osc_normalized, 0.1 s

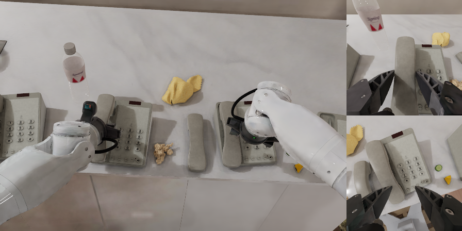R 566 -250 100, 35 -10 -93, -35 -93 -3, 52. L 612 173 89, 74 -8 -67, -11 -99 0, 44. Camera 24 16 862, 63 -5 -77, -3 -100 5

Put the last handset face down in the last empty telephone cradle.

[0.021, 0.049, 0.002, -0.015, -0.032, 0.036, -0.49, -0.004, 0.007, 0.000, 0.000, 0.000, 0.000, 1.00]
